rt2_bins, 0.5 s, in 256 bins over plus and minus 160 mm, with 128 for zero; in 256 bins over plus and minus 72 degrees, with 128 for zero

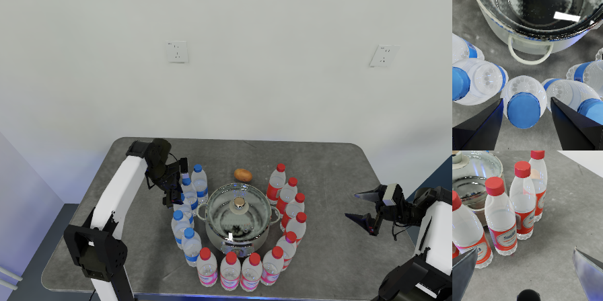R 321 -358 256, 48 69 -55, 81 -58 -1, 87. L 342 200 218, 5 -34 -94, -97 -22 3, 44. Camera -89 26 890, 70 3 -71, 6 -100 1

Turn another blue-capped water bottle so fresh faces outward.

0 128 128 128 128 128 128 0 141 125 153 118 127 147 124
